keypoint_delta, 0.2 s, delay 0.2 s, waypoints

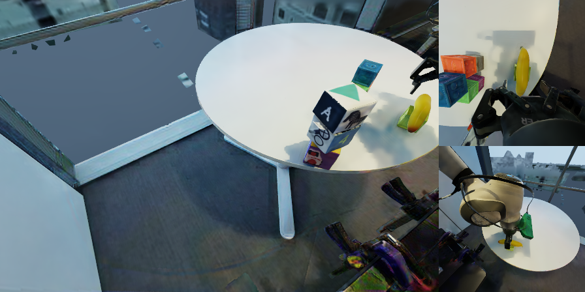R 583 429 486, 0 100 1, 80 1 -60, 88. Camera 539, -5 78 62, 100 6 0

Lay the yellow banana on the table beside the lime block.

R501501501502501501499500497
